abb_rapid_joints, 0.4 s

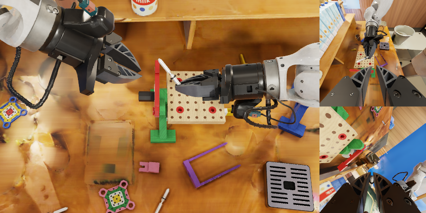R joints 33 -37 -60 -110 -63 0 -40, 383 -20 260, 9 96 -28, -77 24 59, 7. L joints -54 -34 45 -108 -79 23 -58, 360 74 350, -1 -69 -72, -100 1 1, 22. Camera 94 39 784, 42 -1 -91, -4 -100 0
T_ROB_R: MoveAbsJ [32.9,-36.6,-60.3,-110.4,-62.5,-0.5,-40.4], vmax, fine, tool0;
T_ROB_R: g_MoveTo 7.4;
T_ROB_L: MoveAbsJ [-54.4,-33.6,45.2,-107.8,-79.0,23.1,-58.1], vmax, fine, tool0;
T_ROB_L: g_MoveTo 21.6;

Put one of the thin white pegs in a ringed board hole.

T_ROB_R: MoveAbsJ [33.4,-37.1,-60.4,-110.5,-48.2,-11.3,-36.5], vmax, fine, tool0;
T_ROB_R: g_MoveTo 2.6;
T_ROB_L: g_MoveTo 20.4;
